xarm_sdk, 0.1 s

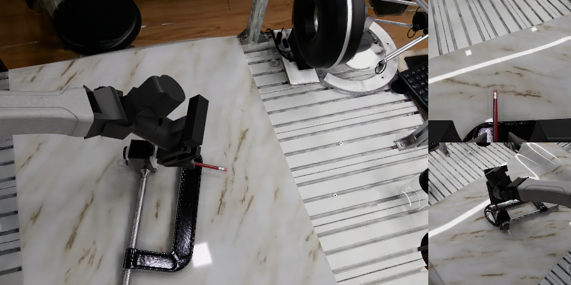R 566 32 69, 68 -27 -68, -37 -93 0, 29. Camera 482 -291 819, 17 42 -89, 96 -25 7
arm.set_servo_cartesian([566.1, 31.9, 68.9, 179.9, -47.4, -21.7])
arm.set_gripper_position(331)

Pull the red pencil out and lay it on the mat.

arm.set_servo_cartesian([572.5, 32.5, 51.0, 179.7, -47.2, -20.6])
